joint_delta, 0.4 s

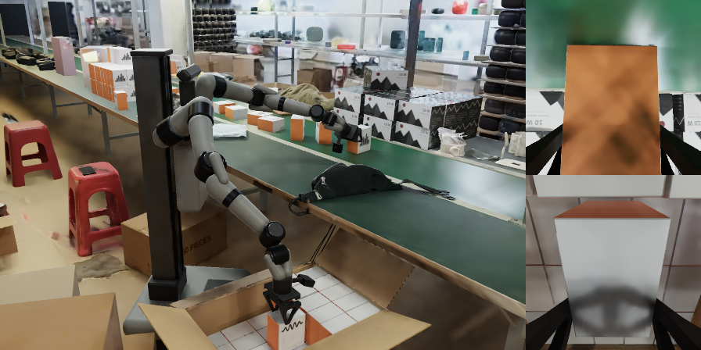R joints -35 53 -44 -50 6 25 -53, 384 -539 227, -1 -2 -100, 63 -78 1, 62. L joints -63 41 -55 -67 -74 -6 -61, 651 394 523, 55 61 -57, -75 66 -1, 62. Camera 455 -1688 1092, -10 93 -34, 99 11 0

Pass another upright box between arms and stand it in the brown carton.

R496513488483515506504515 L467537482427527490468460
